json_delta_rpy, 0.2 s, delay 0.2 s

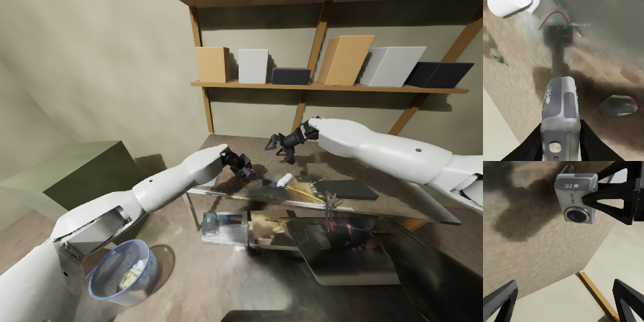R 722 -97 216, 33 60 -73, -21 80 56, 84. L 699 23 109, 40 -50 -77, -40 66 -64, 30. Base. Camera 154 61 595, 79 0 -61, 0 -100 0

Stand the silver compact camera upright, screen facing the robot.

{"right": {"position": {"x": 1.1, "y": 0.5, "z": 5.0}, "rotation": {"roll": 0.1, "pitch": -0.3, "yaw": 0.0}, "grip": 0.94}, "left": {"position": {"x": -1.8, "y": 7.9, "z": 0.8}, "rotation": {"roll": 2.5, "pitch": 3.9, "yaw": 6.6}, "grip": 0.22}}
